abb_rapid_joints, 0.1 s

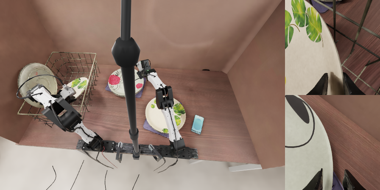R joints 23 152 135 -28 -2 -18, 622 23 78, 64 30 -70, 58 -79 20, 20. L joints 57 97 81 -79 42 112, 249 440 187, 53 -40 -75, -73 -66 -16, 17. Camera -180 -30 964, 54 2 -84, 8 -100 2
T_ROB_R: MoveAbsJ [23.5,151.6,135.4,-28.3,-1.5,-18.4], vmax, fine, tool0;
T_ROB_R: g_MoveTo 20.3;
T_ROB_L: MoveAbsJ [56.9,97.2,81.4,-78.8,41.5,112.2], vmax, fine, tool0;
T_ROB_L: g_MoveTo 16.5;

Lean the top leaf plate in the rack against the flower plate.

T_ROB_R: g_MoveTo 19.6;
T_ROB_L: MoveAbsJ [57.5,93.6,86.0,-78.2,45.0,110.6], vmax, fine, tool0;
T_ROB_L: g_MoveTo 11.6;
